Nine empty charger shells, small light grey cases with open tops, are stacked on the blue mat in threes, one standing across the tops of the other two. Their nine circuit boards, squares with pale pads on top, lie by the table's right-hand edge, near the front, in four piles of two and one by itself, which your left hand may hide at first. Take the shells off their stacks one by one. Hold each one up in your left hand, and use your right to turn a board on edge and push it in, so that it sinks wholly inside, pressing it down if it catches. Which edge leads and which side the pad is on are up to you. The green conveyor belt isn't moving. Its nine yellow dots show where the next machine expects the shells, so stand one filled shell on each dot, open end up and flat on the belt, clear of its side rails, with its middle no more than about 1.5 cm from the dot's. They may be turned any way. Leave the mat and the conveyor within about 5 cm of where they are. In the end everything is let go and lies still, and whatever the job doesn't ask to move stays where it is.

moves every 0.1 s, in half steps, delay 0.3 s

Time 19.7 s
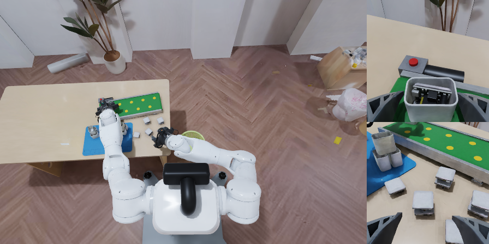C563 R458782375439558554566499575058e571743317 L368791430461553575588500547060e420740309

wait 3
R494502504497500496500 L503488495
R486506507494500493500 L505474489
R470524517489500486500 L513448468
R457546526483500481500 L523430451
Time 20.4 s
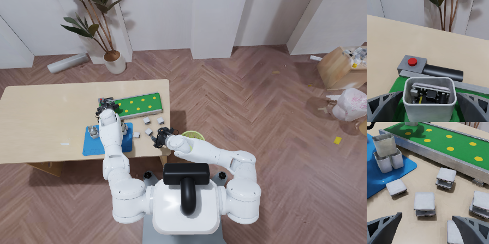C563 R457782374438558554566500576058e570743317 L368790430461554575589500546060e420740308

R465534523487502485500 L538448425
R479516517494502490500 L548476403
R492506507 L560500383502512501500
R497500505e498486513 L566502374502524501500
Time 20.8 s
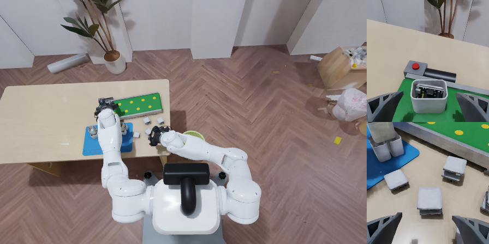C563 R452788377445568548565500576058e561742320 L372780423461554575588500547060e418745298

Re505486513 L565508369501546503495
R504498506 L565510369503564504495
R503500504 L550524377500562504494
L546538389499556502500
